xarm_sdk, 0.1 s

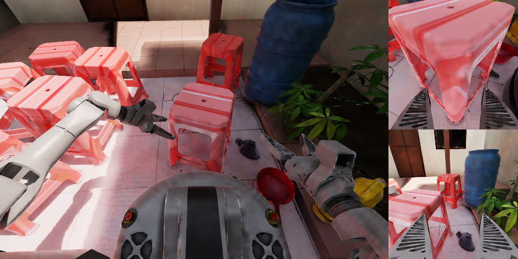R 350 -266 468, 94 0 -33, 0 -100 -2, 119. L 551 153 271, 28 -64 -72, -91 -41 0, 119. Base. Head 0 50. Camera 40 26 881, 64 0 -77, 0 -100 0
right.set_servo_cartesian([349.9, -266.0, 468.4, -176.3, -70.4, -3.8])
right.set_gripper_position(840)
left.set_servo_cartesian([550.7, 153.2, 270.7, 179.7, -44.1, -65.8])
left.set_gripper_position(845)
base.move(0.0, 0.0, 0.0)
head.move(0.0, 50.4)

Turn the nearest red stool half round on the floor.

right.set_servo_cartesian([350.0, -266.0, 468.4, -176.3, -70.4, -3.8])
left.set_servo_cartesian([559.7, 136.6, 254.7, 180.0, -44.6, -67.2])
left.set_gripper_position(843)
base.move(-0.2, -0.1, 0.0)
